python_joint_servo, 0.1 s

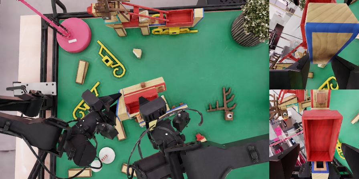R joints 17 117 111 -58 48 163, -11 30 244, 62 50 -60, -63 -13 -76, 67. L joints -21 78 46 -11 -56 19, 12 109 209, 62 -68 -39, -63 -14 -76, 31. Camera 13 -20 822, 5 13 -99, 0 -99 -13
right.servo_j([0.296, 2.038, 1.939, -1.012, 0.834, 2.851])
right.gripper.move(0.067)
left.servo_j([-0.367, 1.365, 0.808, -0.193, -0.970, 0.329])
left.gripper.move(0.031)

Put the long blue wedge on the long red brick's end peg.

right.servo_j([0.262, 2.042, 1.898, -0.927, 0.819, 2.806])
right.gripper.move(0.068)
left.gripper.move(0.016)
